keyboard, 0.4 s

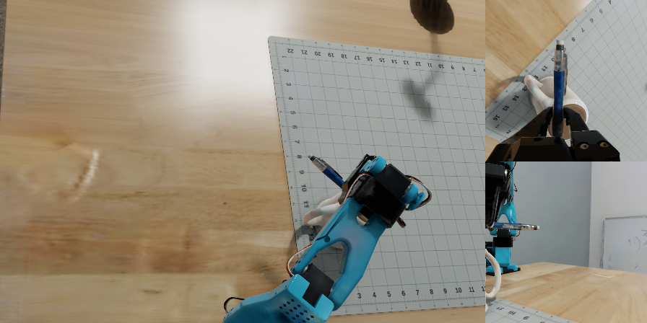R 391 654 283, 23 93 29, 54 -37 76, 9. Camera 784, 31 87 39, 94 -34 0

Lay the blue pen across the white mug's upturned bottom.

> d30 f13 w3 k1 e5 j1 x9
